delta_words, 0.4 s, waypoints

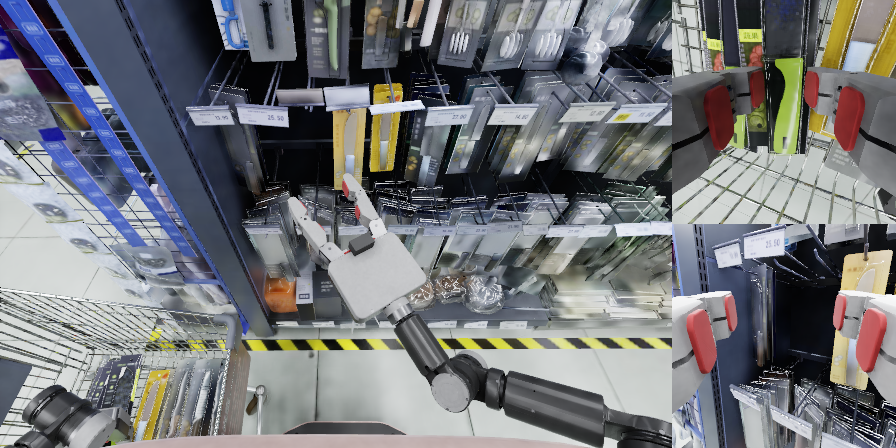R -41 467 469, -49 -18 85, 87 0 50, 106. L -602 985 88, -27 96 -5, 95 27 16, 49. Base. Camera 1461, -2 77 64, 100 2 0

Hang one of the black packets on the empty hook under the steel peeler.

R right 0 tipaway 0 L left 1 down 2 tipaway 0 close 1 B500500500
